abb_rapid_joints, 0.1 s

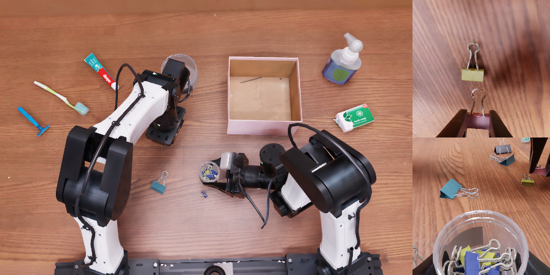R joints 29 121 20 74 -48 -20, 235 21 31, 17 94 -30, 98 -18 -1, 50. L joints -20 117 82 -59 0 -88, 334 128 45, -7 2 -100, 92 -38 -7, 17. Camera 25 32 908, 33 0 -94, -3 -100 -1
T_ROB_R: MoveAbsJ [29.2,121.0,20.3,74.2,-48.2,-19.7], vmax, fine, tool0;
T_ROB_R: g_MoveTo 49.8;
T_ROB_L: MoveAbsJ [-19.9,116.9,82.0,-59.5,-0.1,-87.6], vmax, fine, tool0;
T_ROB_L: g_MoveTo 17.3;

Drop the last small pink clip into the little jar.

T_ROB_R: g_MoveTo 44.5;
T_ROB_L: MoveAbsJ [-20.4,113.3,82.5,-60.0,0.2,-89.0], vmax, fine, tool0;
T_ROB_L: g_MoveTo 11.4;
